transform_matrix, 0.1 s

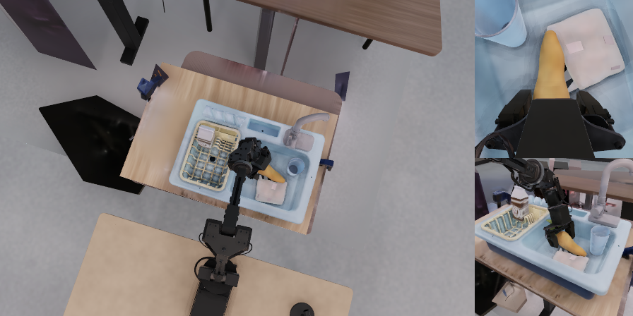R 325 -29 23, -11 -32 -94, -95 30 1, 50. Camera 117 -14 1180, 18 5 -98, 28 -96 0
matrix: -0.281 -0.954 -0.106 0.325 -0.898 0.300 -0.321 -0.029 0.338 0.005 -0.941 0.023; gripper: 0.050

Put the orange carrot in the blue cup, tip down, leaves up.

gripper: 0.009
